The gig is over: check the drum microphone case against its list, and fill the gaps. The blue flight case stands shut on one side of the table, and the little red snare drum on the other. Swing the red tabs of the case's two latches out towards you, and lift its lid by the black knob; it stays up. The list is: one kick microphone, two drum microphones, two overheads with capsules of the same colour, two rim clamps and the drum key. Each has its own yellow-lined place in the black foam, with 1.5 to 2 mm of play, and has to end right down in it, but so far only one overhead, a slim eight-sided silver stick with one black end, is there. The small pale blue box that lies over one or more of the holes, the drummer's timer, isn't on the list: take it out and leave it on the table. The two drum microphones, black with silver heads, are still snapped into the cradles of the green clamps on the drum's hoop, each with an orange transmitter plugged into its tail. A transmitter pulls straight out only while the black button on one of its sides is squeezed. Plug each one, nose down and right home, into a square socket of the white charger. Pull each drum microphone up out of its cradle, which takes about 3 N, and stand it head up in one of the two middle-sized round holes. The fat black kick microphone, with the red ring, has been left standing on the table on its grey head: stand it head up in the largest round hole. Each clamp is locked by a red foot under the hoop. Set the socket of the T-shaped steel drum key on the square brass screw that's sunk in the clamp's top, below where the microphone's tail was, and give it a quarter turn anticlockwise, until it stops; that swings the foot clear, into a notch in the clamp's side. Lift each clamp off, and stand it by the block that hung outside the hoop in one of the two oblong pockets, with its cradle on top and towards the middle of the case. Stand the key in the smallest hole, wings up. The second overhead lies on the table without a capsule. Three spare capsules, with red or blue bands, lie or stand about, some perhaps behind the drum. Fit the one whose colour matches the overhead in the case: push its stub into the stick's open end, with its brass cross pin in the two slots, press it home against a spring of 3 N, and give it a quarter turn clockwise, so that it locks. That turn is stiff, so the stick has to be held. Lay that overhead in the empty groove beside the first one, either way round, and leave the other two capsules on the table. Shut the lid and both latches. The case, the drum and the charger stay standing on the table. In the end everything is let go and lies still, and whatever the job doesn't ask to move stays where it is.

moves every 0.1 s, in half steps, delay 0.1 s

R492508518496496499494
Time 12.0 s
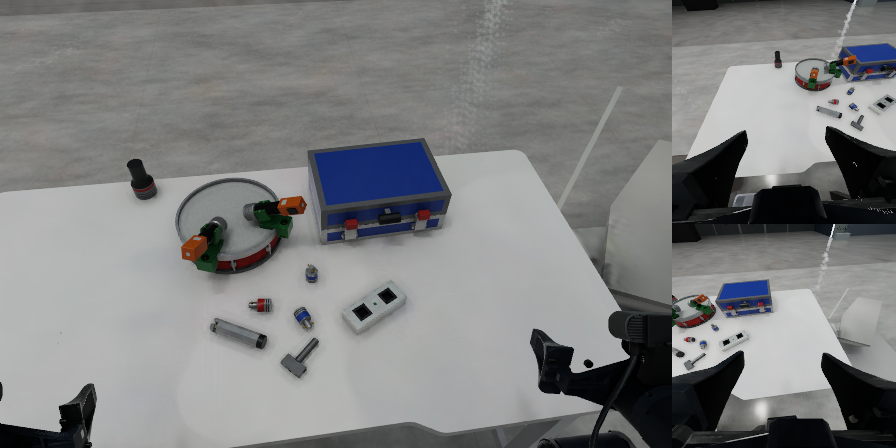C549 R574627316494554584600507502099 L421629300489557582599500513099

R485514537492494500494
R478524559487490499490
R473528571487488499493
R470530578487488499500
R468530578488488501492
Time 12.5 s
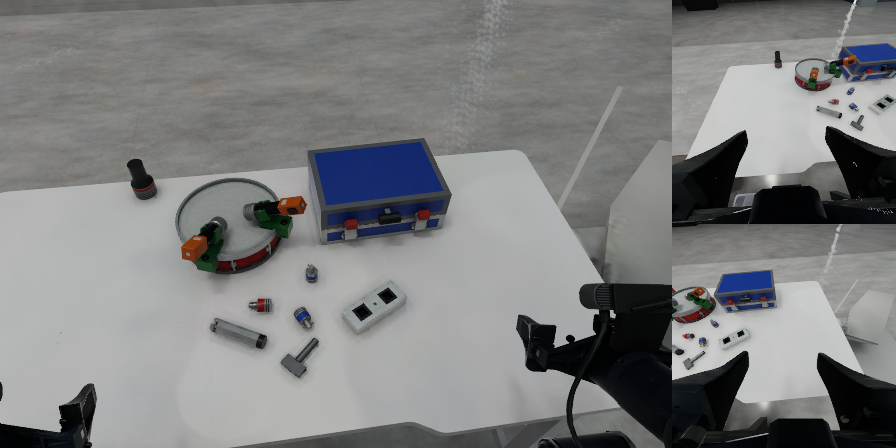C549 R571631325490561579599508506087 L421629300489557582599500513099

R469530580488488501492
R469530580490490501500
R469532580492490500493
R469532580494492501493
R471532580496492501500
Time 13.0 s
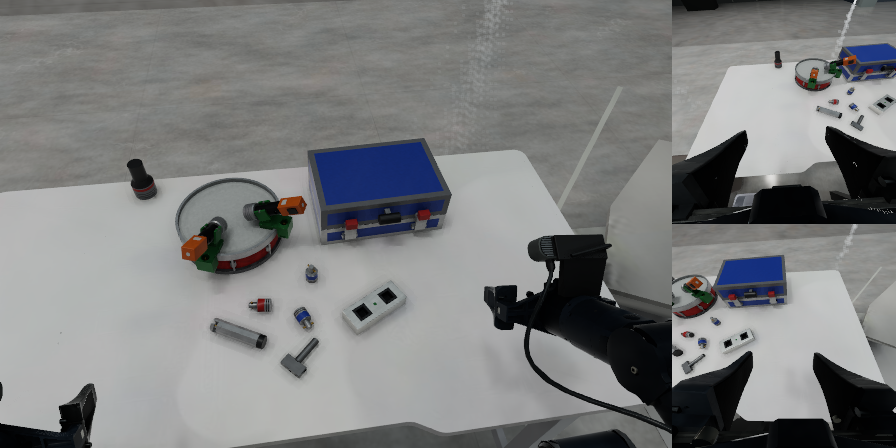C549 R564639341484569571599510513075 L421629300489557582599500513099

R471530580500492500492
R469526582504494499492
R470520584506494500500
R470520586508496500493
R471520588510496499493
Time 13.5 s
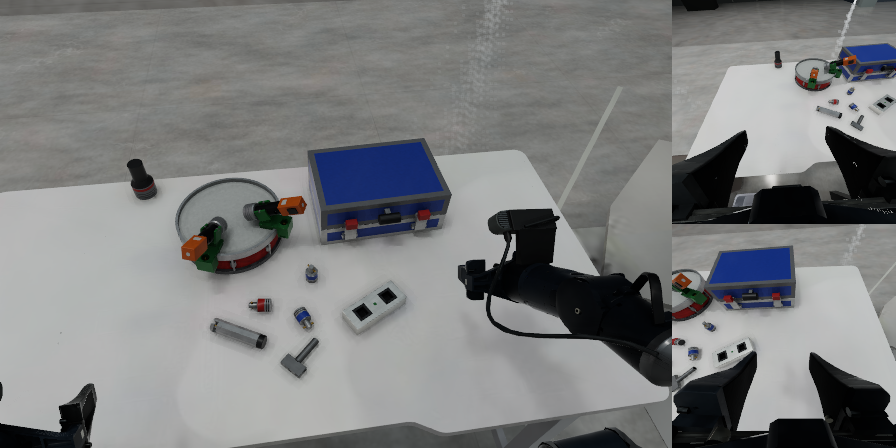C549 R558647356481572567598511516064 L421629300489557582599500513099

R470524586512498499500
R470520586515498496492
R470520586517498496493
R470520586517498496500
R472518584519500495492
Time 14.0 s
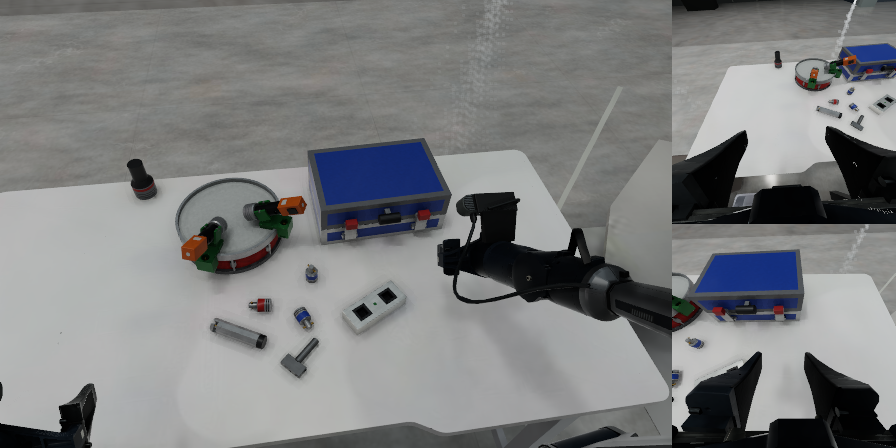C549 R552655372480569570598509519052 L421629300489557582599500513099

R476516574519502493492
R481512563519502493500
R485508553517500494500
R487504545514500497500
R490498532510500498500
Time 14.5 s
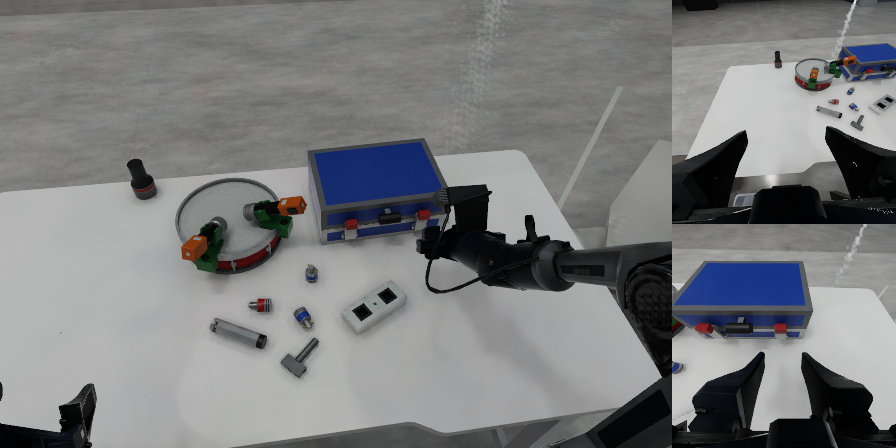C549 R548661385484562577598504518045 L421629300489557582599500513099

R490498527510498498500
R492500525510498498500
R492500525510500498500
R491498523510500498500
R491498523508500498500
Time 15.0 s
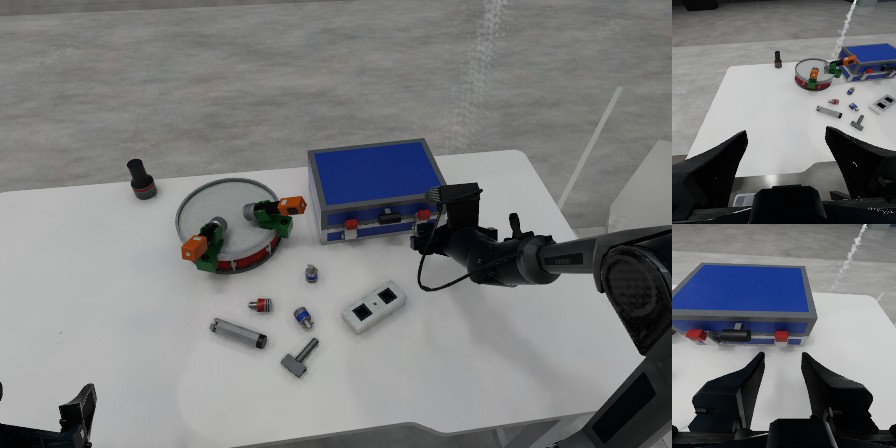C549 R547662389484560579598502518045 L421629300489557582599500513099

R493498522508500498500
R495498520508500498500
R495496514506498499500
R497494511
R498492509
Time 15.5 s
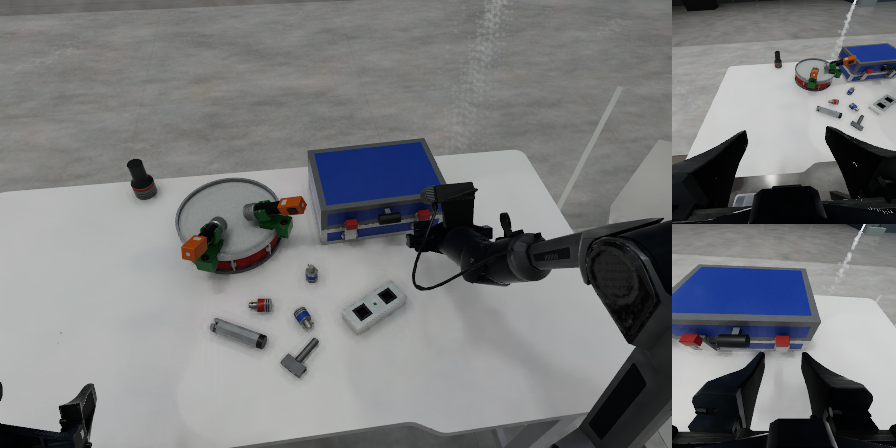C549 R546663391485558580598501518045 L421629300489557582599500513099

R498492507
R498494507
R498494507
R498494507
R499496504
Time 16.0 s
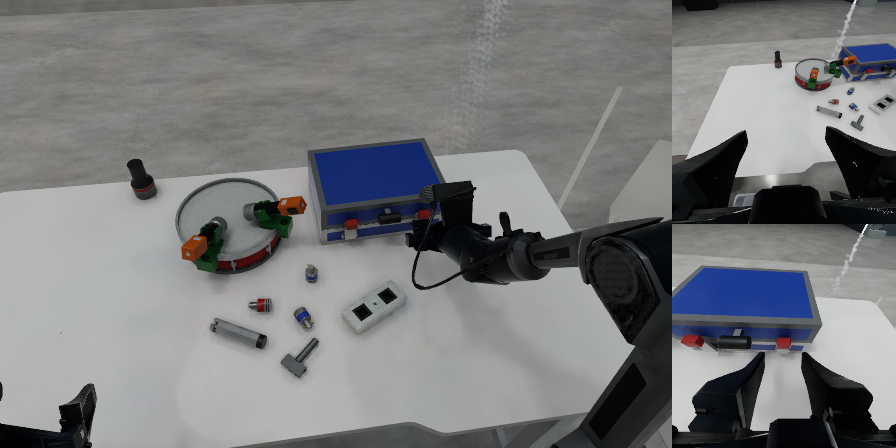C549 R545663392484558580598501519045 L421629300489557582599500513099

hold
hold
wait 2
R501504510502502500495
R500510523501502498495
R499516535
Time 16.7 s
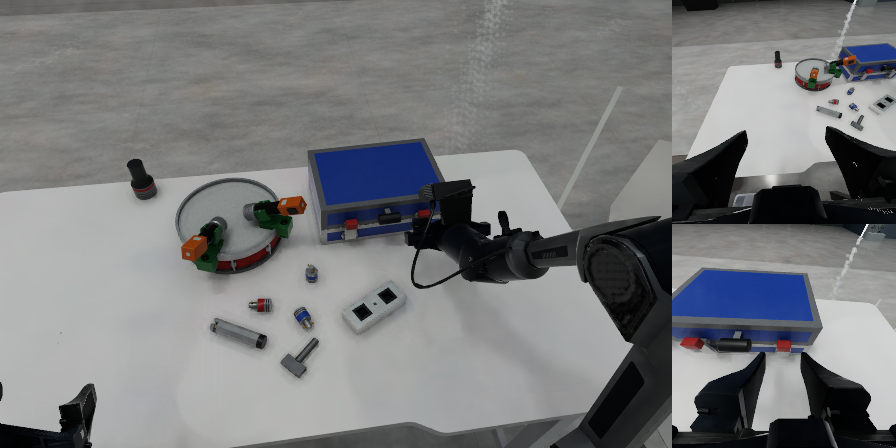C549 R545663393484557581598500519041 L421629300489557582599500513099

R497522544
R499520537
R501516529
R504508515
R504504507
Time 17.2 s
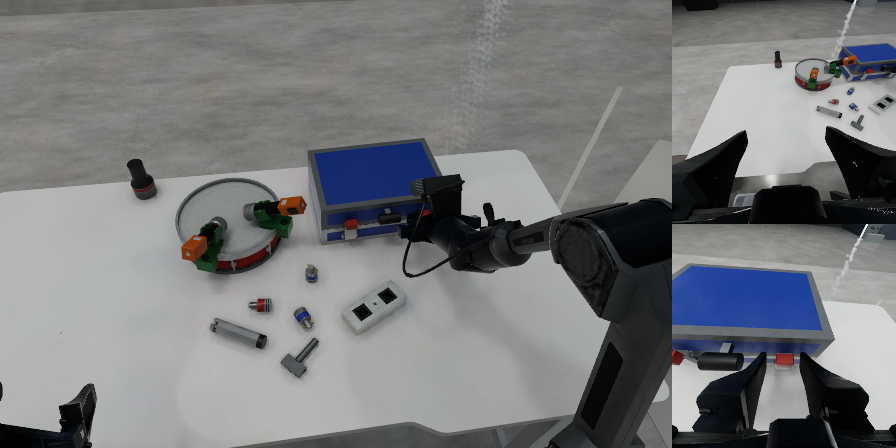C549 R544667400485557581598499519040 L421629300489557582599500513099

R505500503
R504500501
R504500501
R504500501
R504500501502502500495
R502500501502502500495
R502500500500500500492
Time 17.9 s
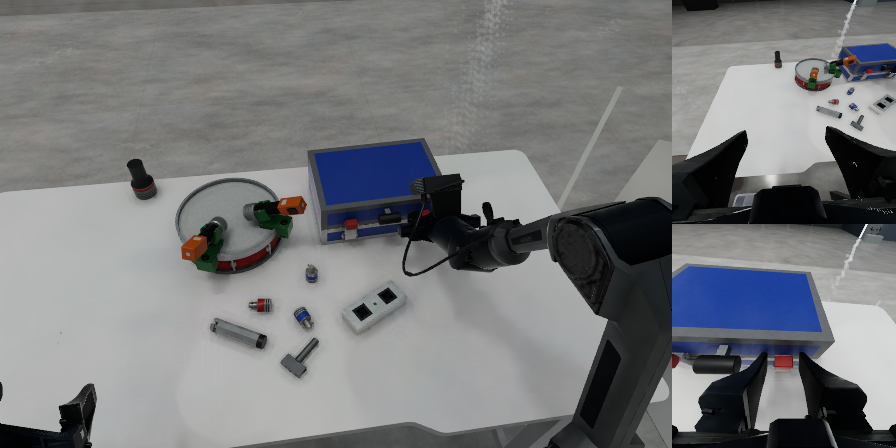C549 R544667401485556582598499518036 L421629300489557582599500513099

R501502498500500500492
R501502498500502500492
R500502498500500500492
R500502498498500500492
R501502498498500500495
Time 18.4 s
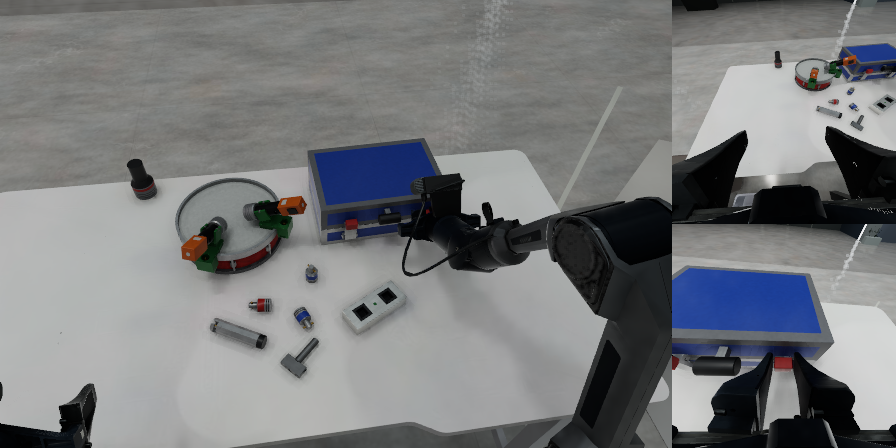C549 R544667401485556582598499518023 L421629300489557582599500513099

R504502499
R504502499
R504502499
R502502493502500500500
R501504487
R503508479509500502500
R505510470513500501500
R506516467515500502500
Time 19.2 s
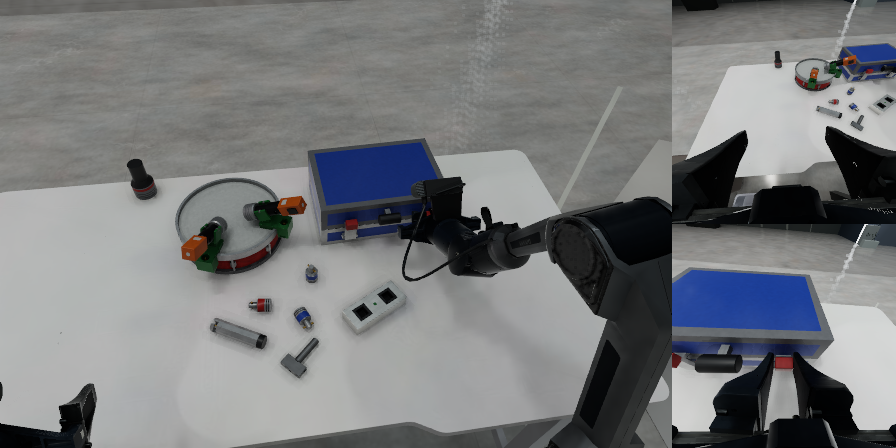C549 R544667400485553584598500518022 L421629300489557582599500513099

R506522467515498502500
R505522472511498501500
R504522474506498500500
R503522479
R503522481
